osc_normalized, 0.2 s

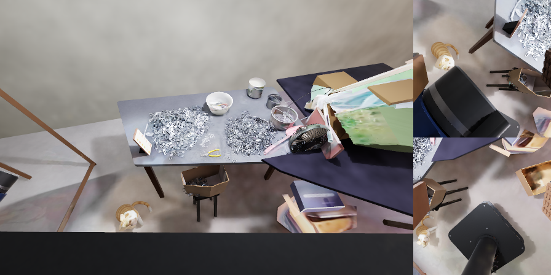R 248 -506 560, 29 2 -96, -67 -71 -22, 75. L 244 527 559, 54 0 -84, 51 -79 33, 75. Base. Camera 22 2 890, 63 0 -77, 0 -100 0

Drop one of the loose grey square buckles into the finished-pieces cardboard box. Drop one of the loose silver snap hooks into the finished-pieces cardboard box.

[0.000, 0.000, 0.000, 0.000, 0.000, 0.000, -1.00, 0.000, 0.000, 0.000, 0.000, 0.000, 0.000, -0.98, 0.065, 0.008, 0.000]
